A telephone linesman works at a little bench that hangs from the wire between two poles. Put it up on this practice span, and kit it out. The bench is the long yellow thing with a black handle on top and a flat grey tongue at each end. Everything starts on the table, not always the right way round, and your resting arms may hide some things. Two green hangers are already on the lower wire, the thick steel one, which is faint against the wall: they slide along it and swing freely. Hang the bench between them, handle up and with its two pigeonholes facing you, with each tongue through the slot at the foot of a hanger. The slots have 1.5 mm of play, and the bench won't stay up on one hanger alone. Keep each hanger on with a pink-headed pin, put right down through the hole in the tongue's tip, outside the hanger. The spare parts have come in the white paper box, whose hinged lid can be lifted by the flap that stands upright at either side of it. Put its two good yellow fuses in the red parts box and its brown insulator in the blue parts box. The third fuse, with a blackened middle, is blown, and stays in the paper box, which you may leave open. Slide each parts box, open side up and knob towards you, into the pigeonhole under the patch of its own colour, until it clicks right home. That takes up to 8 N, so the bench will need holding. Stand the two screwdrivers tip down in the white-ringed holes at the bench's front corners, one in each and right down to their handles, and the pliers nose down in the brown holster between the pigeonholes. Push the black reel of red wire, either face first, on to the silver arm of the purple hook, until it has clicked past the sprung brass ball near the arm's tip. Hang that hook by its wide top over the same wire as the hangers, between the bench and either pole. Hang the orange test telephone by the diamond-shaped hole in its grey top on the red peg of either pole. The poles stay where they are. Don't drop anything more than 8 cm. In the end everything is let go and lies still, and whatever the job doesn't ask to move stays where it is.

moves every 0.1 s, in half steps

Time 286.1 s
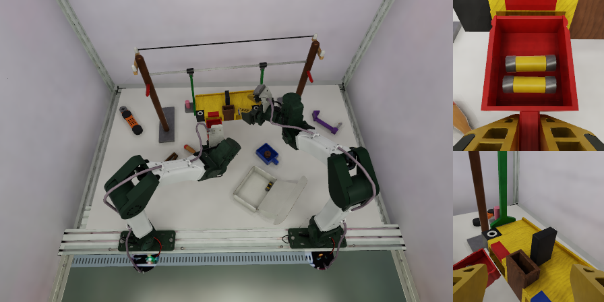C560 R510675401415516550550493586059 L485708382492549587599496511013

R475560554481496488500 L507502511
R471554555487498491507 L509502512
R465546556492498492507 L509498512
R473540548494498493500 L511496512499504496490
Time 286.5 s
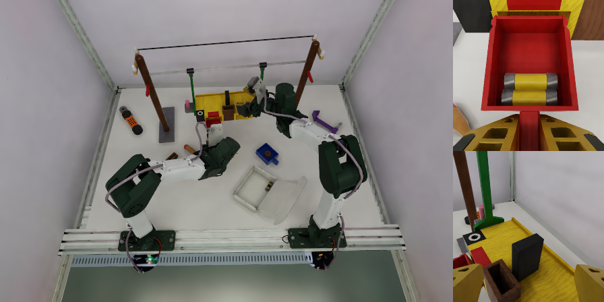C560 R506676411415519549549493587066 L485709383491548587599497512013

R469546541490502494500 L511498512499504496490
R468552535488504495500 L511498512499504494490
R473550532489506497500 L511500510499504494490
R473552532487506497500 L511500510497504495490
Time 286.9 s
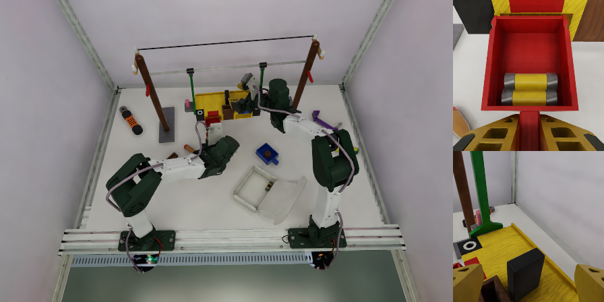C560 R501677414414519547547492588066 L484709384491548587599497512013

R477552533487508497500 L513500509497506497490
R476546535487510497500 L513500509497506497490
R484548527487510497500 L515500509497506495490
R485548522485508498500 L516500506497506495490
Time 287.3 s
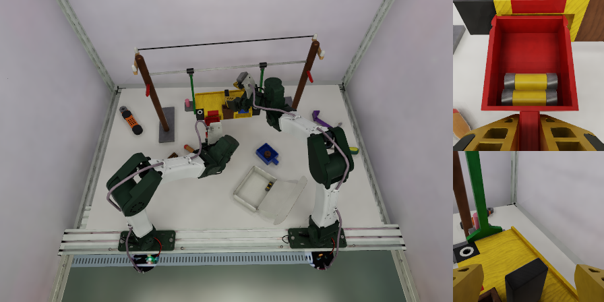C560 R498677416414518547547491588066 L484709385490548587599498512013

R488550524485508498500 L516500504497506495490
R484550525485508498500 L516500504497506495490
R483552523485506498500 L516500504497506495490
R481552521485506498500 L516498504497506495490
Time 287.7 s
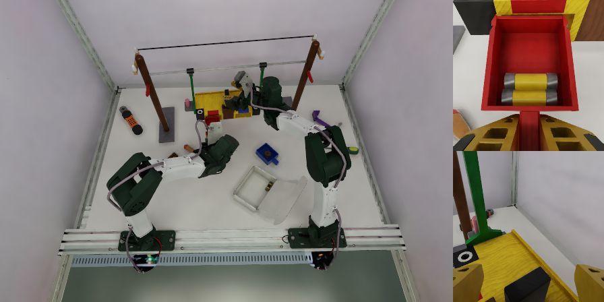C560 R496677418413517547546491588066 L484709385490548587599498512013

R485552522485506498500 L516500504496506493490
R490550519485506498500 L515500502496506493490
R494552518485508498500 L515500502496506493490
R498550517485508498500 L517500502496506493490
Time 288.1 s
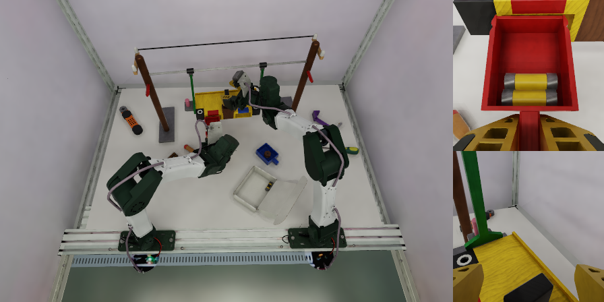C560 R494677418413517546546491589066 L484709386490548587599498512013

R498550517485508498500 L517500502497506495490
R498550517485508498500 L517500502497506495490
R498550515487508497500 L517500502496506493490
R498550517487508497500 L517500502497506495490
R498550515486508495500 L517500502496506493490
R498550515486508495500 L517500502496506493490
R498550517487508497500 L517500502497506495490
R498550517487508497500 L517500502497506495490
R498550517487508497500 L517500502496506493490
R498550517487508497500 L517500502496506493490
R498550517487508497500 L517500502497506495490
R499544513487506497500 L517500502497506495490
R500524508491504498500 L517500502497506495490
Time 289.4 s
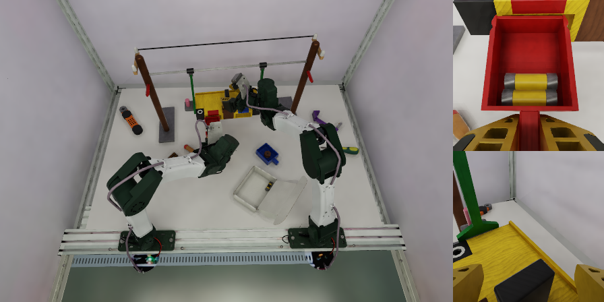C560 R494683420415521548548495588066 L484709386490548587599498512013

R500506502 L517500502497506495490
L517500502496506493490
L515500500497506495490
L508502500497504497490
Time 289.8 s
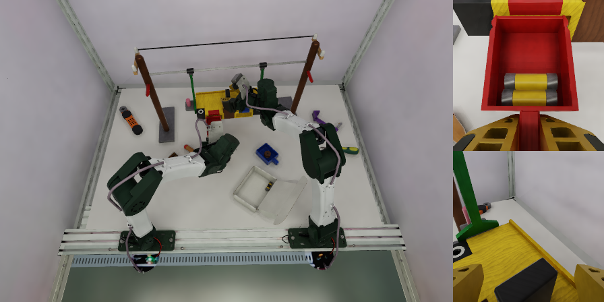C560 R494684420415521548548496588066 L485709386492549587599497511013

L506502499
L506502499
L506502499
L506502499
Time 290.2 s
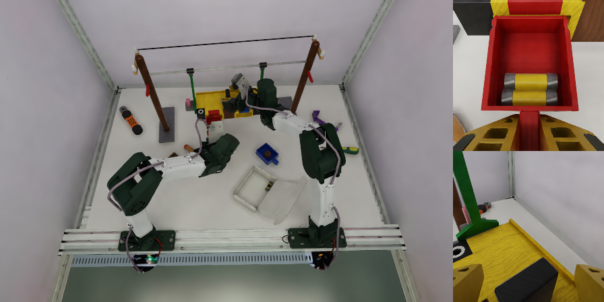C560 R494684420415522548548496588066 L485709386492549587599497511013

L506502499
L504502499
hold
hold
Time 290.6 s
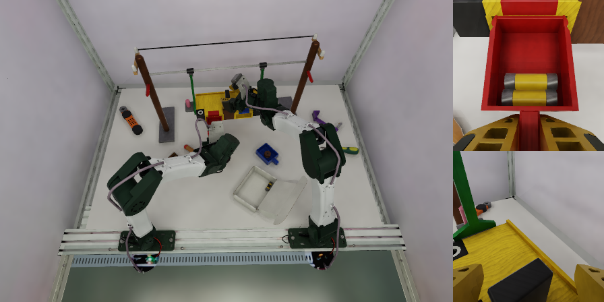C560 R494684420415522548548496588066 L486709386493549587599496510013

L499506502
L498512507
L497516511
L495518514
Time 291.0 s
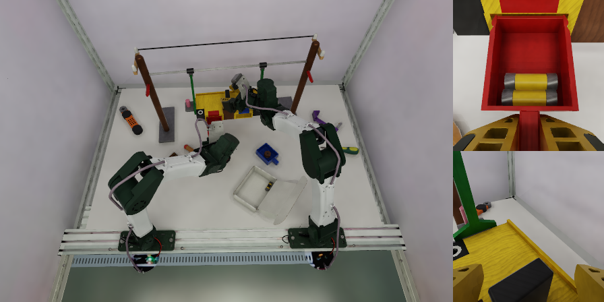C560 R494684420415522548548496588066 L485710387493549587599496510013

R501490506508500500500 L497518513
R502484510516500500500 L497520513
R503484514519500501500 L500516515
R506488517521502501500 L501512518
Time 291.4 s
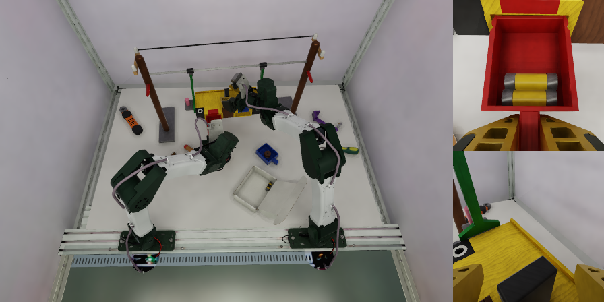C560 R494683421415521548548495587066 L485710390493548587599495511013

R506488517521502501494 L501510518
R505494519521502501494 L499508521
R504494517519500501491 L499506519
R503496518517500502494 L497504521
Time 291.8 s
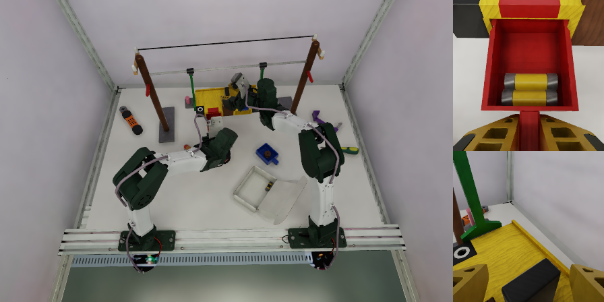C560 R493683422415518549548491587057 L485710393493549587599495511013

R504494517517500502490 L497506521
R502494516517500502493 L499506521
R502498514515500500490 L499506521
R503504514512500499494 L499506521
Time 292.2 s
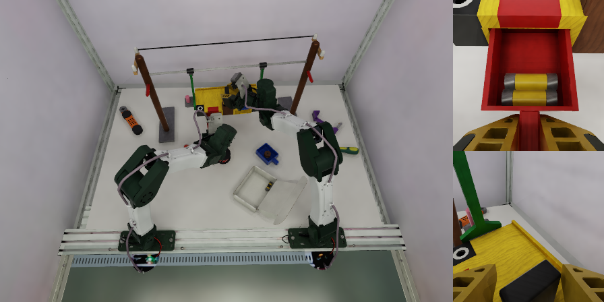C560 R493683423415517549548490587044 L485710396493549587599496511013

R505502511510500499460 L497506519
R505500511510500499460 L496508517496502501490
R504500507510498499464 L498506517
R503500505510498499464 L496506517
